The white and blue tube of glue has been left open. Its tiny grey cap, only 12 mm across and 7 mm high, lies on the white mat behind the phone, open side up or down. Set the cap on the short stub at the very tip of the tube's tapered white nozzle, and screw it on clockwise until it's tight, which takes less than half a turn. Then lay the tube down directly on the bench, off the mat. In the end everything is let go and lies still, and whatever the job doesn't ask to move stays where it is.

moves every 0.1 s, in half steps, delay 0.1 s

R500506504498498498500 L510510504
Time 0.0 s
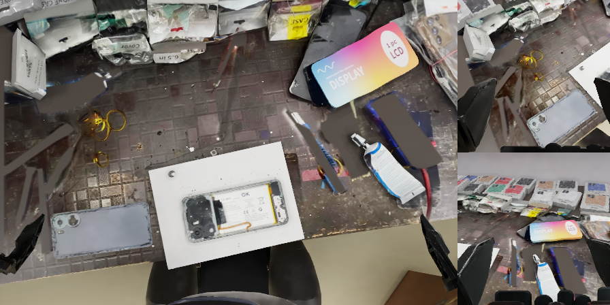C581 R565658265461526588592502540082e567679205 L432662266535557575592497460082e420661202

R500512506496498498500 L520522511502502500500
R497526514492494494500 L547548520502504500500
R497538518488494491500 L565570527500506498500
R497552526483490487494e501488482 L591596534498510498500e519566515
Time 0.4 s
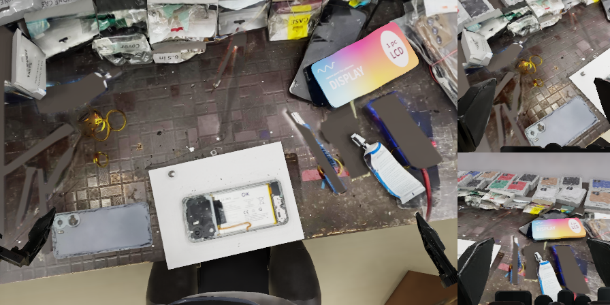C581 R564661267458531585590502543082e567678205 L437667270535552578591498460082e422667205

R497560530481490485494e505484484 L602614539498512500500e530562499
R493562532481486485494 L616612545504516500500
R491560532483486485500 L616604549508516500500
R497564532481488483500 L600594542502524510483
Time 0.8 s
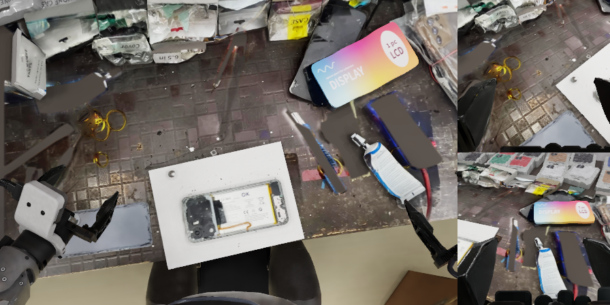C581 R563672272455544578587501550074e568676204 L455687277541551575589496455082e425678209

R497564532481488483500 L591586534495532520483e494508548
R497564532481488485500 L569566523484548535477e462466582
R497562532481488485500 L553554514476556543485
R497562532481488485493 L536542506468566555478
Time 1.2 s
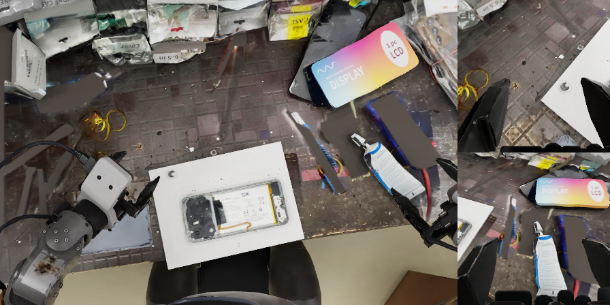C581 R562684278454558567583501556074e571675207 L467698283548563561574508433053e425677222

R497562532481488483493 L526542495459570560485
R497562530481488483494 L515544489455570564479
R499562530481486483500 L509550484453570566485
R499556528483488485500 L501548484457562562492
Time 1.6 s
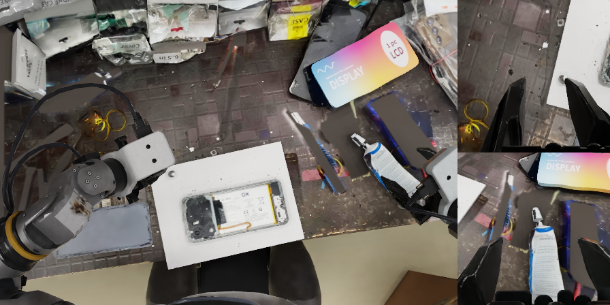C581 R561695283454570555578502562065e573673214 L473702284540589524532511406025e424662246

R499550526485490487500 L495544488463556558500
R499536518490494490500 L494532492474542543500
R501522514494496492500 L492518500485530531500
R504508510500496494500 L494506502493514516500
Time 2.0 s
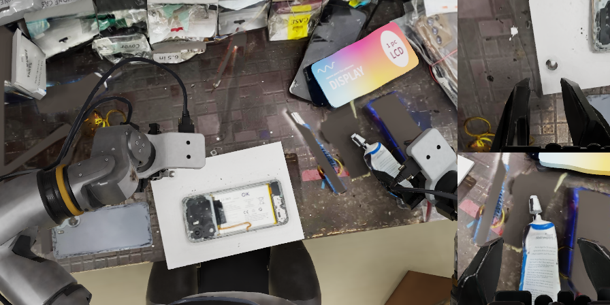C581 R560704286456577546575504566065e574672219 L472708282516599498503497400025e432655258

R504496510 L500496506502508506500
R504490508 L504490508
R502488508 L508488510506504498500
R502486508 L506486510506502498500
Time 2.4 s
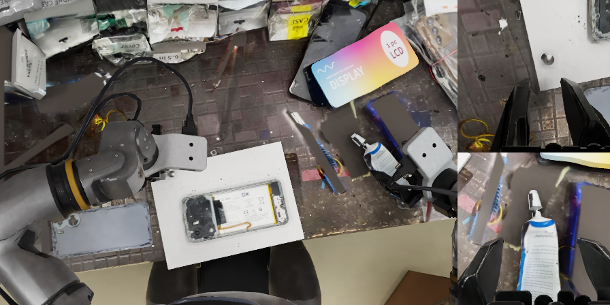C581 R560705286456578545575504566065e574672220 L471709281513599495501495400025e433654260

R502486508 L508486510506502498500
R502488508 L506488510506502500500
R502492506 L504492508
R500494502 L504496504
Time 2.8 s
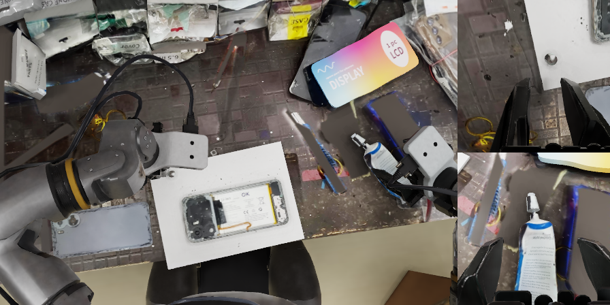C581 R560704287457577547575502567065e574672220 L472708283513599497500497400025e433653260

hold
hold
hold
hold
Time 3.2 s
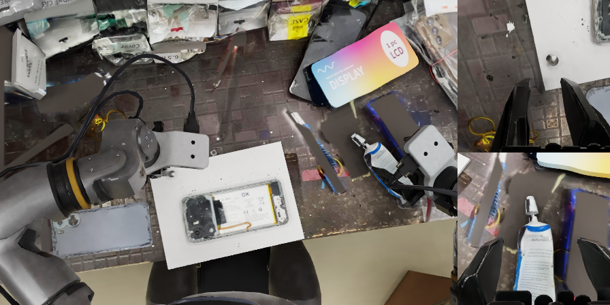C581 R560703287457577547574501567065e574672220 L472707283513599498500497400025e434654260

R500506498 L500504498
R498510500498498502500 L502508496
R496520500498492502500 L504518492
R492530500498490500500 L507528488
R488536499500488500500 L507532486
R486538501500486500500 L507534488
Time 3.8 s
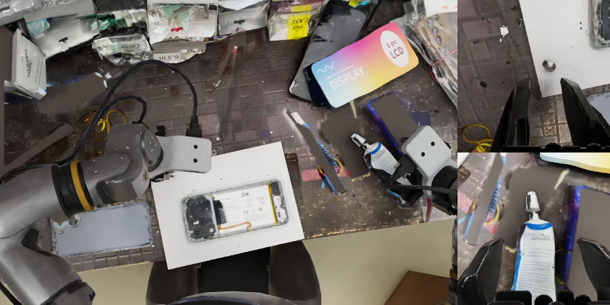C581 R560707287455577545571501570065e574673221 L473711281513599497500497400025e434656260

R486536505500488500500 L504530492
R486534505500492500500 L504526494
R486528507 L500520496
R486524509 L498518496
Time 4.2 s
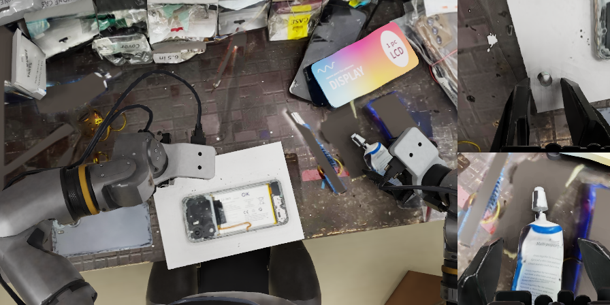C581 R557713288452577543568501574065e572675222 L474716280514599498500498400025e434659260

R490516508 L496514498
R492514504 L498510498
R494508502 L498510498
R494504502 L498510496
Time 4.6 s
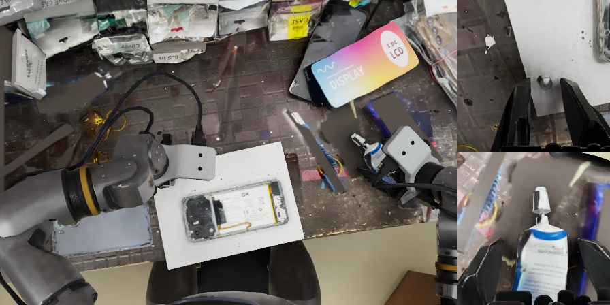C581 R556715288453577542568501574065e572676223 L474716280514599498500498400024e434660260

R496502502 L498510496
R496502502 L498510496
R496502502 L498510496
R496502502 L498510496
L498510496
L498510496
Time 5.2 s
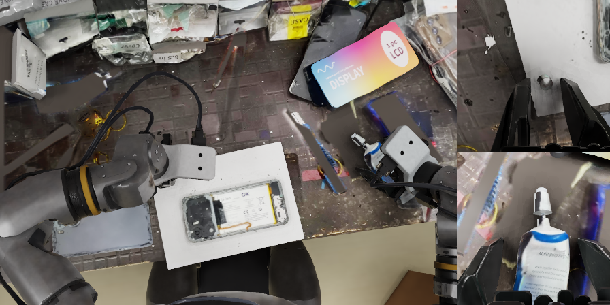C581 R556715289452577542568501574065e571677223 L474716280514599498500498400024e434660260

L498510496
L498510496
L498510496
L498510496
L498510496
R500500500500500502460 L498510496498500500476
R500500500500500502460 L498510496498500500476
R500500500500500500460 L498510490494500500489
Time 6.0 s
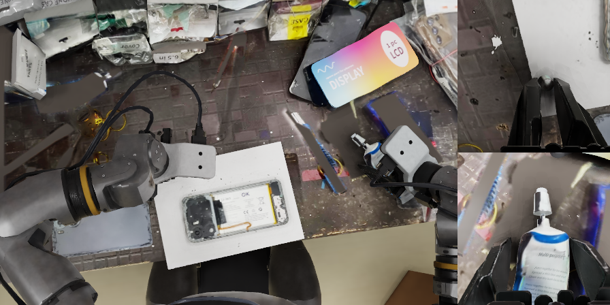C581 R556715289452577543568501574044e571677223 L474716281514599500500500400012e434660260

R500500500500500500460 L498508490496500500489
R500500500500500500460 L498508490496500502489
R498500500500498500460 L496508490
L496508490
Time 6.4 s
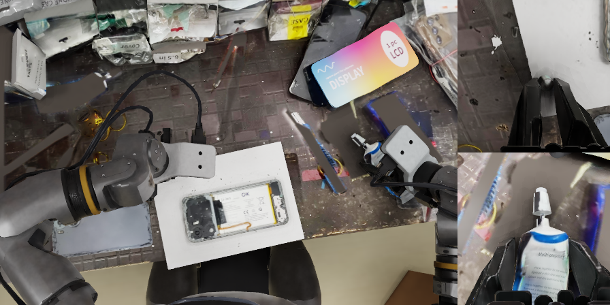C581 R556715289452577543568501574044e571677223 L474716281514599500500500400012e434660260

L496508490
L496508490
L496508490
L496508490
L496508490
L496508490
L496508490
L496508490
L496508490
L496508490
L496508490
L496508490
R500492500 L496502490
R502484500 L496496490
R498468500504500498490 L500480490494496494490
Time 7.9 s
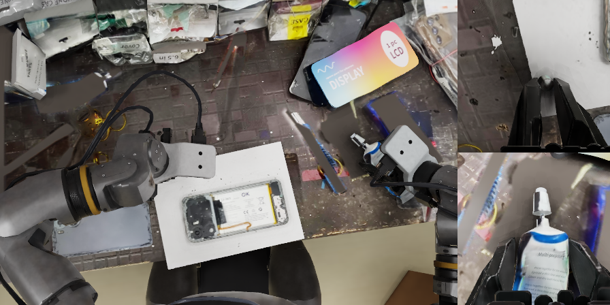C581 R556715289452577542567501574044e572676223 L474716281514599500500500400012e434660259

R494454502510498498490 L504466492493492486490
R476446499526490495490 L518450497490482466490
R464442498538482492490 L526444495486476449490
R446442502561472485490 L536442496481466433490
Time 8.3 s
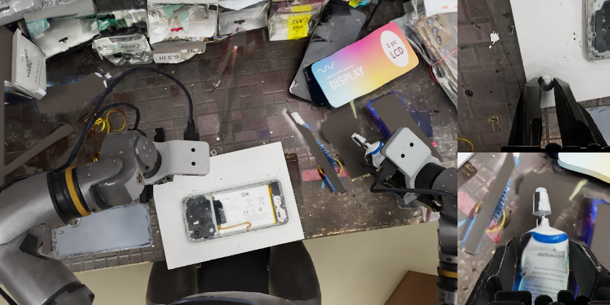C581 R553708288452574547563491577044e572676219 L475711278529596493509490401012e430660255

R436444505575466481490 L542436502481460423490
R428448503585462478490 L546432506482456417490
R426446501587460476490 L544428510484454415490
R422448497587458476490 L542426510484454415490
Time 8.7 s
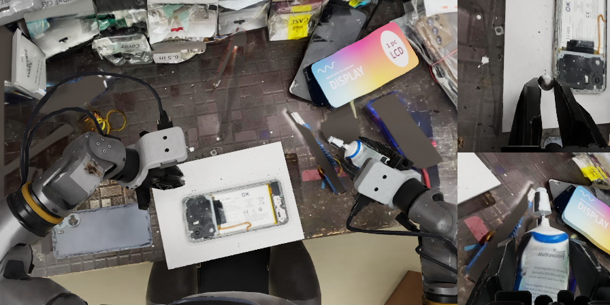C581 R542700288449553567544449574044e568680211 L482704276570572493526466410012e425666245

R418452492585458478490 L538424510484454415490
R418456490585458478490 L536422512484454415490
R421464486581458478490 L536422512484454415490e513568433
R419466484575460479490 L537430514487458427490e524570445
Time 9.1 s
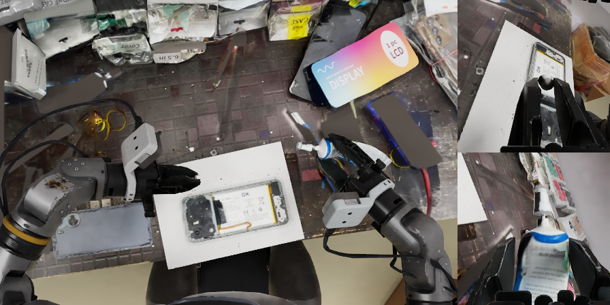C581 R529691288437524574518412543044e563684210 L489694276595530511528439425012e424675234

R419472482569464483490 L538440512491466442490
R429480483551472488490 L540456508496478462490
R439488483536480490490 L542472506497488474490
R457494486518488495490 L534486502499496488490
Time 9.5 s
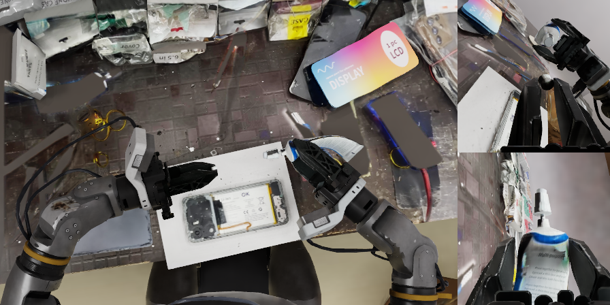C581 R518688287426507567503401513044e559688213 L496687279596504528522429433012e429685228

R464494488510492500490 L528494497
R478492491504496504490 L516494495
R486492493 L510492492
R492492496 L506494492
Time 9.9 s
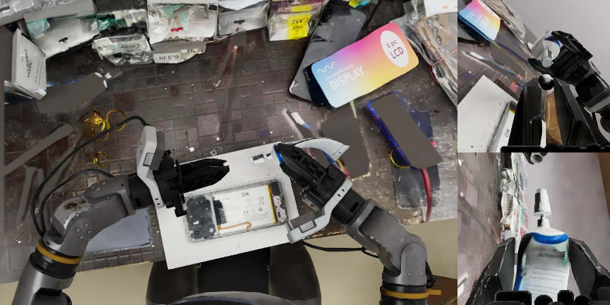C581 R514687286425505566501400509044e557689214 L499687279596504528522428434012e431687229

R492494496 L506492492
R492494496 L506492492
R492494496 L506492492
R494494496 L504494494
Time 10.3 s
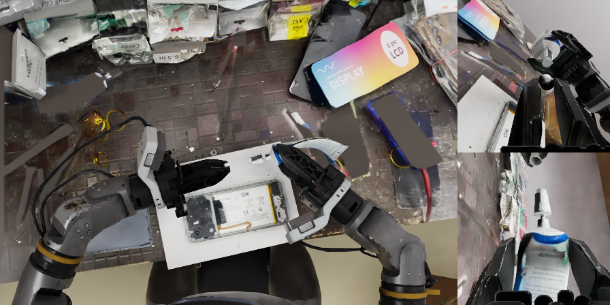C581 R514687285424504565501400508044e557689214 L499687279596503528521428434012e431687229

R498496496 L502496496
R498496498
hold
hold
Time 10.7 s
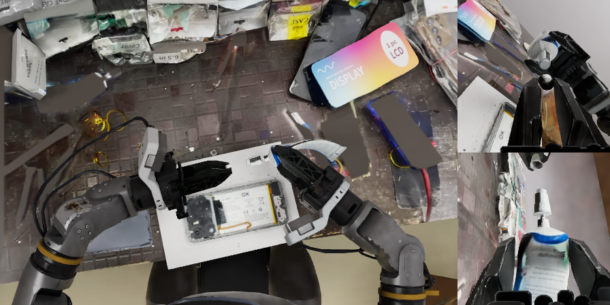C581 R513687285424503565503400508044e557689213 L500686278596502527520428433012e431687229

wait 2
L502500502
L504500502
L510498504
L514496505
L518496505
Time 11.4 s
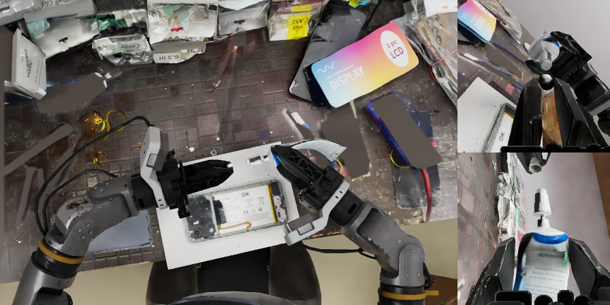C581 R513686285424503565503400508044e557689213 L501686279596502527521429433012e432687230

L518498505
L516498505
L512500503
L510502502
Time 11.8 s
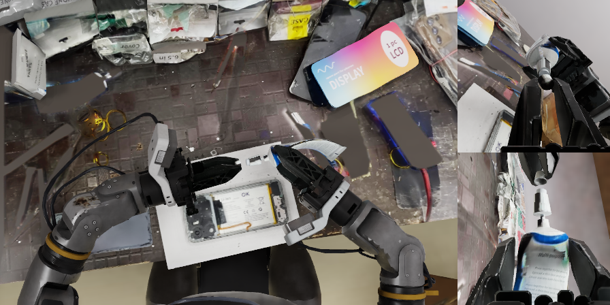C581 R513686285424503565503400508044e557689213 L504685280596502527520429433012e433688231

L510502502
L510502502
L510504504
L510504504
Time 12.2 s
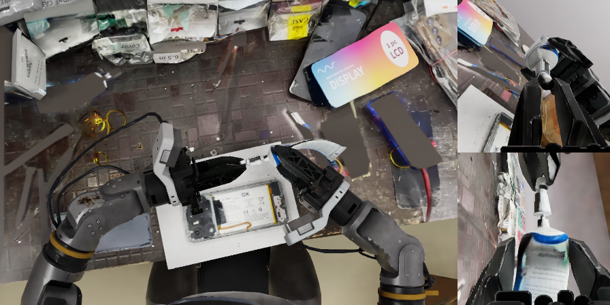C581 R513687285425503566503400508044e557689213 L505685280596502527520428433012e434689232

L510504502
L510504498510502502490
L508502500518502503490
L506502500532504505490
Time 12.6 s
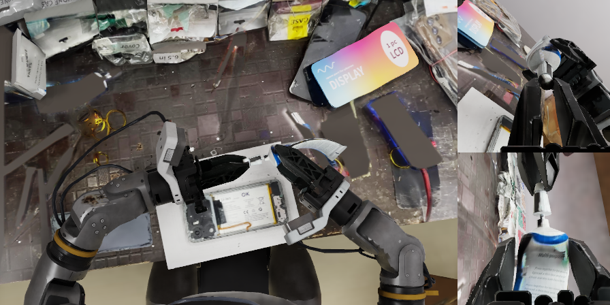C581 R513687285425504566503400509044e557689213 L506686281596502528521431430012e435689232

L506502498542506508490
L506502498554508510490
L506502498558508511490
L506502498560508511490
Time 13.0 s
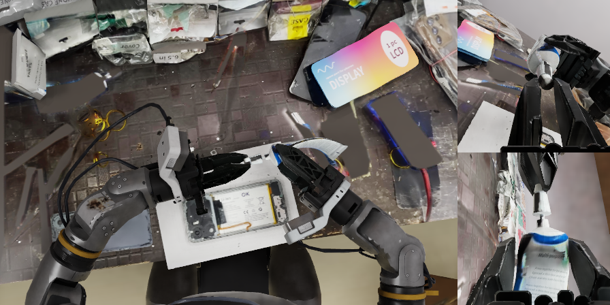C581 R514687285425503566503400509044e557689213 L507686281597499524521455413012e435690232

L504502498562508511490
L504502498565508513490
L504502500569508513490
L502502500581508516490
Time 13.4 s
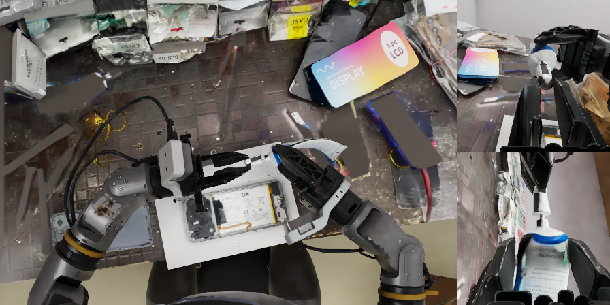C581 R513686285425503566503400508044e557689213 L507686281598497519519492402012e436690233

L502502500591510516490
L500502500603510519490e527514513
L500502500609512521490e531514519
L498502500615512521490
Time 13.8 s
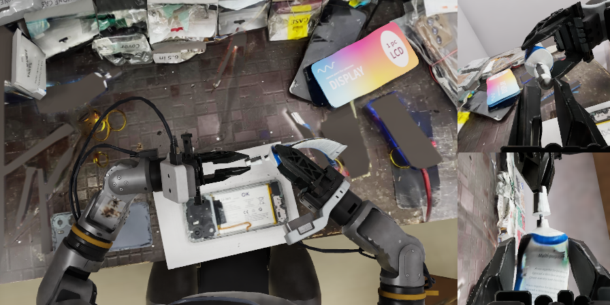C581 R513686285424503565503400508043e557689213 L507686281599497510510548413012e440691236

L496502500617512521490
L498502500605510519490
L498502500593508516490
R504504502 L500500500570508511490
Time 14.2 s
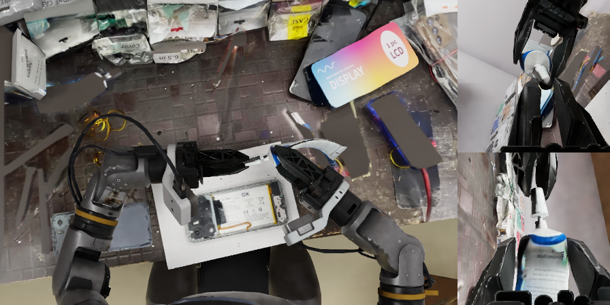C581 R513686285424502565504400507043e557689213 L506686281600505505498591459012e444692240

R504504504 L500500498550508508490
R504504504 L502498496528506505490
R504504504 L502498496514502503490
R506504504 L502496498506502500490
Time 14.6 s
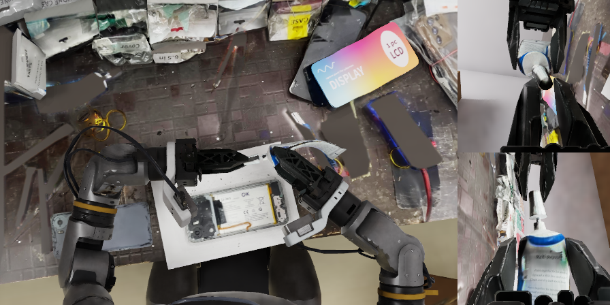C581 R512686284423503564503400508042e557689213 L506686281600508504493597478012e445691243

R504502504 L502494498
R504502502 L504494498
R504502502 L504494498
R504502502 L502496498
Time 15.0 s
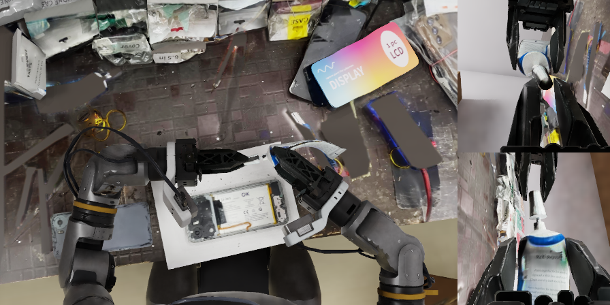C581 R513686285423502564503400508042e557689213 L506686281600509504492598479012e445691243

R504502502 L502496496
R504504502 L502496496
R502502502 L502498498
L502498498
hold
L500498498500500498516
L500498498500500498516
